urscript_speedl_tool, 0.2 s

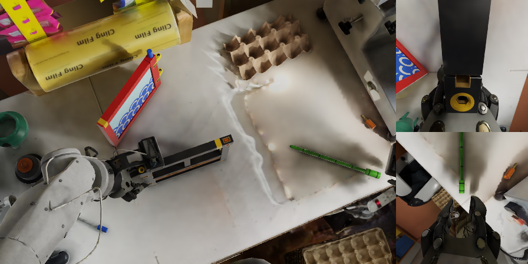R 465 1011 217, -45 88 17, 34 0 94, 37. L -132 994 199, 43 88 18, 36 1 -93, 19. Camera 1063, 0 95 30, 100 0 0

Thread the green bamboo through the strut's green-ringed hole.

speedl(in_tool([0.004, 0.000, -0.001, 0.00, 0.00, 0.00]), a=5) # right
rq_move(175) # right
speedl(in_tool([0.000, 0.000, 0.000, 0.00, 0.00, 0.00]), a=5) # left
rq_move(246) # left
